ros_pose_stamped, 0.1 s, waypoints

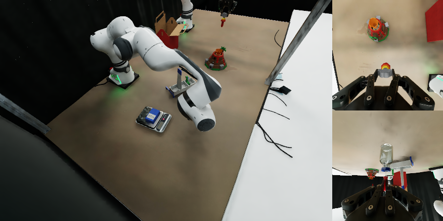R 606 -504 150, -46 79 -41, -86 -51 -1, 7. L 469 267 299, 0 0 -100, -100 -1 0, 49. Camera 811 -1087 771, -37 48 -80, 84 54 -6
right_pose: {position: {x: 0.6060, y: -0.5035, z: 0.1500}, orientation: {x: -0.731, y: 0.414, z: 0.468, w: 0.274}}
right_gripper: {position: 0.0075}
left_pose: {position: {x: 0.4693, y: 0.2671, z: 0.2987}, orientation: {x: -0.711, y: 0.704, z: 0.002, w: 0.000}}
left_gripper: {position: 0.0489}

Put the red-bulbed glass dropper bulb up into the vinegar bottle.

right_pose: {position: {x: 0.6067, y: -0.5042, z: 0.1394}, orientation: {x: -0.733, y: 0.413, z: 0.466, w: 0.272}}
right_gripper: {position: 0.0000}
left_pose: {position: {x: 0.4692, y: 0.2672, z: 0.2985}, orientation: {x: -0.711, y: 0.704, z: 0.001, w: 0.000}}
left_gripper: {position: 0.0085}
